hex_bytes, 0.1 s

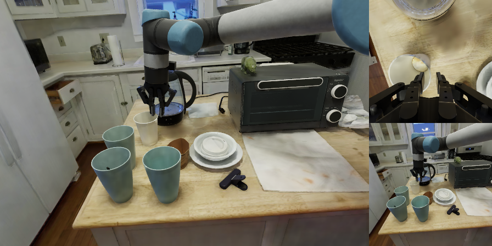R -113 277 609, -12 99 2, 98 12 -18, 22. Camera 409, -3 48 88, 100 6 0

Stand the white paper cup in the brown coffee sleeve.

7FD80681E7F97FC7FBBEA
